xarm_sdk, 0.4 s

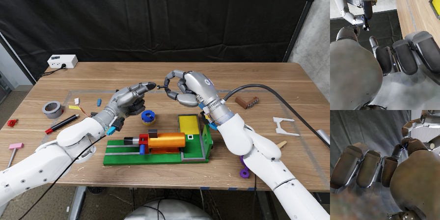R 527 20 241, 36 84 -40, -80 6 -59, 3, tips -49 -158 222, -49 -169 221, -27 -140 130, -8 -146 122, 9 -152 116. L 527 60 240, 13 -97 21, 79 -3 -61, 26, tips -59 154 218, -60 190 218, -28 152 127, -8 158 118, 9 162 111. Camera 64 4 642, 67 3 -74, 2 -100 -2
right.set_servo_cartesian([526.7, 20.4, 241.2, -124.0, 44.6, -48.2])
right.set_gripper_position(30)
right.move_thumb(-48.9, -158.4, 222.0)
right.move_index(-49.4, -168.9, 221.1)
right.move_middle(-27.4, -139.9, 130.5)
right.move_ring(-7.8, -146.3, 121.5)
right.move_little(8.7, -151.8, 116.1)
left.set_servo_cartesian([527.0, 60.3, 240.5, -70.5, 50.0, -157.1])
left.set_gripper_position(232)
left.move_thumb(-58.7, 153.6, 217.5)
left.move_index(-59.7, 190.0, 217.8)
left.move_middle(-27.9, 151.9, 126.7)
left.move_ring(-8.5, 157.5, 117.8)
left.move_little(9.2, 162.2, 111.3)

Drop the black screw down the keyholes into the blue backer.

right.set_servo_cartesian([526.6, 20.5, 241.1, -124.0, 44.5, -48.3])
right.set_gripper_position(0)
right.move_thumb(-49.3, -157.7, 222.4)
right.move_index(-49.1, -168.3, 220.8)
left.set_servo_cartesian([526.1, 48.9, 238.3, -68.8, 49.4, -154.9])
left.set_gripper_position(221)
left.move_ring(-8.5, 157.6, 117.8)
